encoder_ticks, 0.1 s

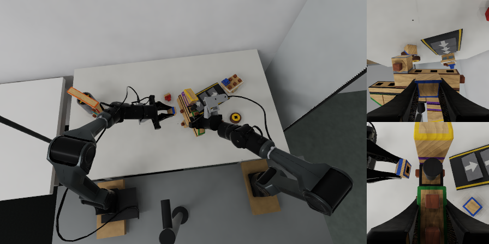R joints 35 73 -35 24 14 3, 266 -72 143, 49 48 -73, 30 -88 -37, 31. L joints -21 103 -54 -84 50 -48, 318 35 123, 16 -85 -51, 99 12 10, 31. Camera -46 -5 908, 37 -2 -93, -9 -100 -2
2443,2878,1648,2318,2205,2078,31,1813,3219,1434,1095,2614,1499,31

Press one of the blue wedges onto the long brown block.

2442,2878,1648,2319,2205,2078,0,1812,3221,1429,1086,2644,1495,0
